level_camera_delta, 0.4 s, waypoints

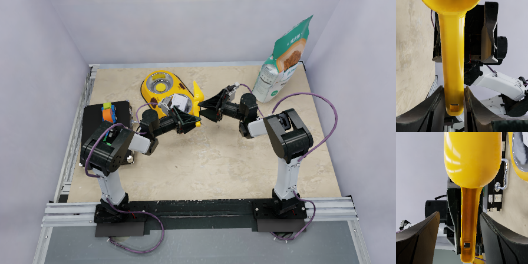R 9 814 537, -92 3 39, 2 100 -3, 52. L -11 825 484, 89 5 46, 3 -100 5, 20. Camera 979, -1 89 46, 100 1 0

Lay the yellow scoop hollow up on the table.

R585451468501501500501 L505509504518504522480
